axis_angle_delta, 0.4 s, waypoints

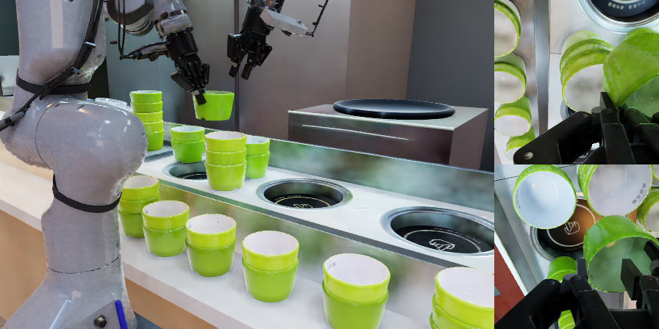R 550 -223 289, -10 35 -93, -97 16 17, 40. L 458 -170 226, 15 -32 -94, 99 8 13, 6. Camera -308 -920 345, 76 60 -27, 62 -79 0

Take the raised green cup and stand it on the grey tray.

right position: -3.4 -3.7 -1.1; rotation: 0.01 -0.03 -1.00 30.4; gripper: 4.0
left position: -1.2 17.6 -2.2; rotation: 0.01 -0.09 1.00 17.6; gripper: 0.0
